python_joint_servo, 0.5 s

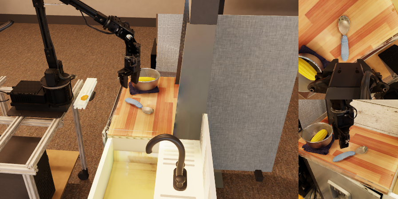R joints 4 -2 35 1 59 41, 243 19 92, -4 0 -100, -62 -79 2, 39. Camera 387 -852 575, -7 84 -53, 100 9 0
arm.servo_j([0.074, -0.031, 0.606, 0.012, 1.038, 0.718])
arm.gripper.move(0.039)

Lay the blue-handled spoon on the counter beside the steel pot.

arm.servo_j([0.148, -0.192, 0.520, 0.010, 1.253, 0.789])
arm.gripper.move(0.040)
